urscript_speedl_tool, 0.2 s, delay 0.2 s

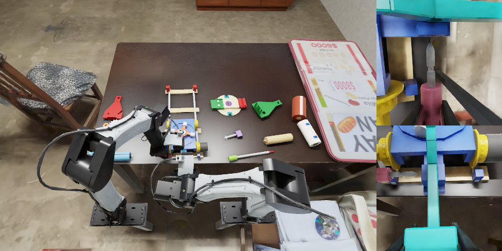R -2 756 246, -4 72 69, 100 -1 6, 30. L -80 776 314, 28 93 -23, 4 -25 -97, 15. Camera 843, 1 86 51, 100 -2 0

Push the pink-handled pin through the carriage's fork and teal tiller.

speedl(in_tool([-0.002, -0.002, 0.002, 0.00, 0.00, 0.00]), a=5) # right
rq_move(255) # right
speedl(in_tool([0.002, -0.002, -0.001, 0.00, 0.00, 0.00]), a=5) # left
rq_move(255) # left
